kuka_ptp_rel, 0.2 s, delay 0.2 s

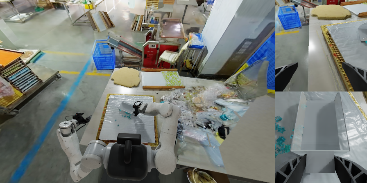R joints -157 78 119 -90 99 1 2, 502 11 121, 36 47 -80, 92 -32 23, 42. L joints 108 -62 -143 -112 1 47 -69, 356 462 220, 79 -19 -58, -23 -97 0, 80. Camera -109 -45 1216, 63 3 -78, 7 -100 2

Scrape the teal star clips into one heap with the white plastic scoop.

R: PTP_REL {A1 -1.81, A2 2.16, A3 2.91, A4 2.62, A5 2.88, A6 0.51, A7 0.89}
R: GRIP(0.0)
